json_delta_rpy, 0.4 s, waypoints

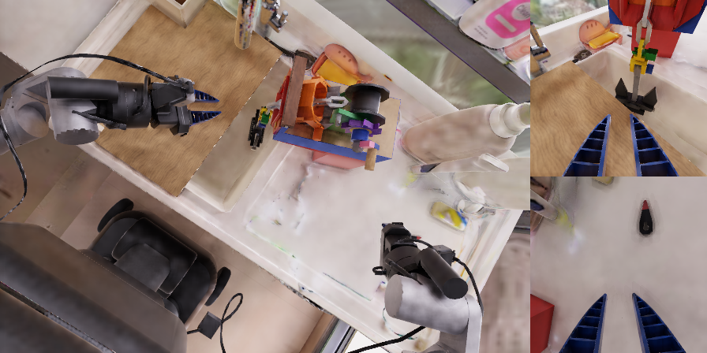R 411 -449 50, 40 -8 -91, -76 -59 -28, 33. L 416 63 69, 63 -62 -46, -70 -71 0, 23. Camera 249 -71 743, 15 -8 -98, 56 -81 15

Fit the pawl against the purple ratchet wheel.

{"right": {"position": {"x": 23.5, "y": -74.0, "z": -15.3}, "rotation": {"roll": -5.2, "pitch": 11.9, "yaw": 1.1}}, "left": {"position": {"x": -1.1, "y": 0.9, "z": -2.3}, "rotation": {"roll": 0.3, "pitch": 0.3, "yaw": 0.1}}}
